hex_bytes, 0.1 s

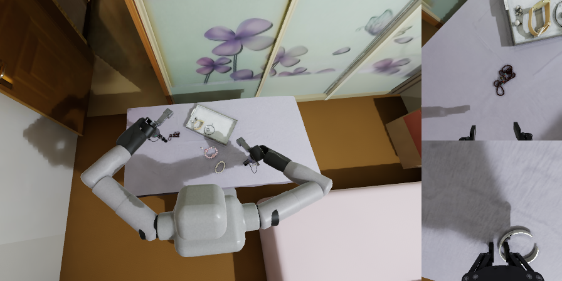R 228 1274 279, 0 100 0, 87 0 48, 17. L -324 1169 421, -3 99 15, 81 11 -57, 69. Camera 1285, -1 95 32, 100 1 0

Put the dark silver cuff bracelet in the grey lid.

801801807800800800FFF800800800800800800008
